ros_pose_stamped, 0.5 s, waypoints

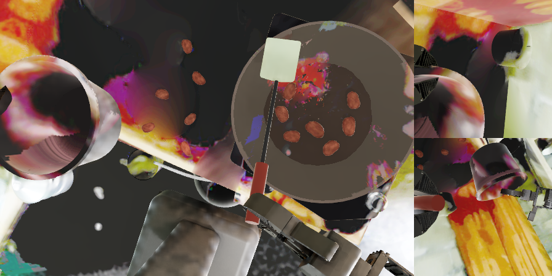R 386 -128 330, 26 95 -20, 45 7 89, 17. L 391 425 208, 78 -16 -61, -11 -99 12, 10. Camera 495 -97 801, -8 14 -99, 32 -93 -16
right_pose: {position: {x: 0.3859, y: -0.1278, z: 0.3302}, orientation: {x: -0.264, y: -0.729, z: -0.630, w: 0.052}}
right_gripper: {position: 0.0171}
left_pose: {position: {x: 0.3913, y: 0.4251, z: 0.2077}, orientation: {x: 0.896, y: -0.021, z: 0.437, w: 0.078}}
left_gripper: {position: 0.0105}

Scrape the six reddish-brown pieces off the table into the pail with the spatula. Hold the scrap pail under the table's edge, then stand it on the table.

right_pose: {position: {x: 0.3970, y: -0.0168, z: 0.3712}, orientation: {x: -0.336, y: -0.729, z: -0.585, w: 0.119}}
right_gripper: {position: 0.0000}
left_pose: {position: {x: 0.2709, y: 0.3680, z: 0.1598}, orientation: {x: 0.918, y: -0.067, z: 0.379, w: 0.095}}
left_gripper: {position: 0.0000}
